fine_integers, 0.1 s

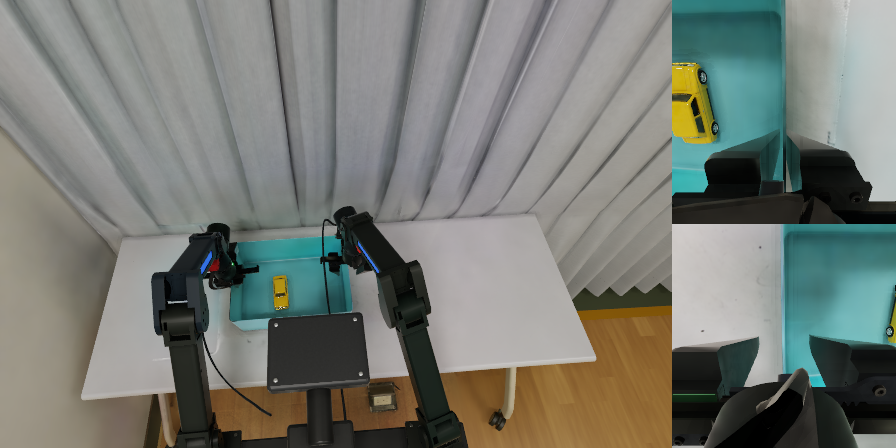R 442 -84 100, -3 10 -99, -3 99 10, 51. L 432 244 66, 0 -10 -99, -4 99 -10, 3. Camera -81 -19 1134, 56 -3 -83, -5 -100 0
44222,-8384,9956,434,-31042,-1545,5121,43207,24392,6606,587,-31324,1577,273

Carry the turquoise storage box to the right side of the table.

44380,-8293,8212,493,-31173,-1618,5068,42928,24278,6227,460,-31197,1606,0
